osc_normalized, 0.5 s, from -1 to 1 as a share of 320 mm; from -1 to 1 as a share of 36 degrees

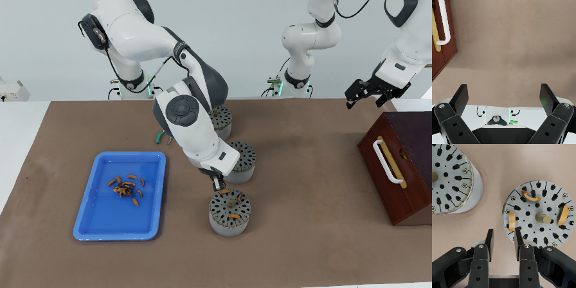R 655 -23 162, -6 27 -96, 99 14 -2, 29. L 518 393 330, -14 0 -99, 4 -100 0, 88. Camera 1037 -77 865, -59 5 -80, 5 100 3

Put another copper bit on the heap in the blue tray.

[0.000, -0.002, -0.095, 0.000, 0.000, 0.000, 0.34, 0.000, 0.000, 0.000, 0.000, 0.000, 0.000, -1.00]
